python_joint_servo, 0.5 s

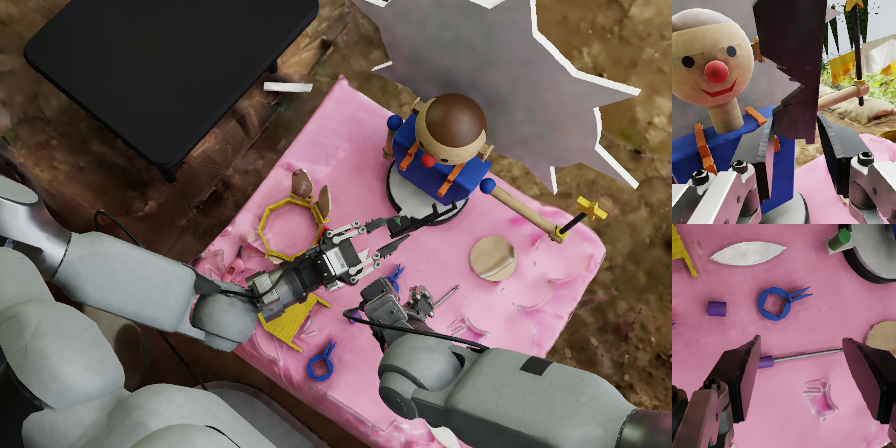R joints 39 73 -106 122 102 -25 39, 351 30 174, 35 23 -91, 92 -26 29, 56. L joints 47 -34 49 -109 -21 -26 -47, 430 97 235, 92 -39 -3, -39 -91 -13, 28. Camera 158 -1 1275, 20 16 -97, 64 -77 0
right.servo_j([0.687, 1.270, -1.847, 2.127, 1.779, -0.432, 0.673])
right.gripper.move(0.056)
left.servo_j([0.826, -0.600, 0.852, -1.899, -0.362, -0.461, -0.819])
left.gripper.move(0.028)

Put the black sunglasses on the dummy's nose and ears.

right.servo_j([0.614, 1.303, -2.021, 2.053, 1.267, -0.309, 0.544])
right.gripper.move(0.057)
left.servo_j([0.810, -0.527, 0.788, -1.975, -0.785, -0.654, -0.538])
left.gripper.move(0.000)
